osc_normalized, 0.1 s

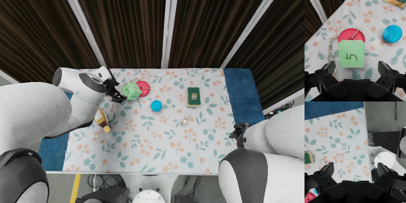R 324 -243 310, -1 1 -100, -100 0 1, 85. L 570 218 124, 33 -42 -84, -77 -64 2, 85. Camera 231 -10 864, 38 8 -92, 15 -99 -3

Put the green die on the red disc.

[0.000, 0.000, 0.000, 0.000, 0.000, 0.000, -1.00, 0.012, -0.005, -0.012, 0.000, 0.000, 0.000, -1.00]
